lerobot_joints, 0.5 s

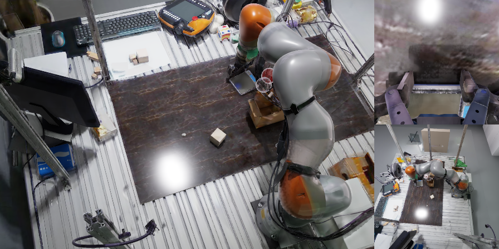R joints -13 64 11 -51 -11 66 -15, 712 -108 9, 0 0 -100, 22 -98 0, 65. Camera -88 536 1349, 40 -20 -89, -32 -94 7
{"j1.pos": -13.1, "j2.pos": 64.2, "j3.pos": 10.5, "j4.pos": -51.1, "j5.pos": -10.9, "j6.pos": 65.7, "j7.pos": -14.8, "grip.pos": 82}

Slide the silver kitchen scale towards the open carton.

{"j1.pos": -14.9, "j2.pos": 60.1, "j3.pos": 12.6, "j4.pos": -59.4, "j5.pos": -12.9, "j6.pos": 61.6, "j7.pos": -24.3, "grip.pos": 82}
